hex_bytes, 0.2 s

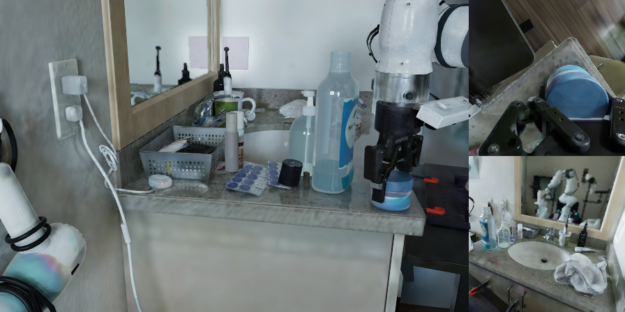R 278 295 733, 1 100 1, -77 1 -64, 69. Camera 315, 0 29 96, 100 0 0

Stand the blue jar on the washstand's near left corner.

7FE8007FB800800800A9E
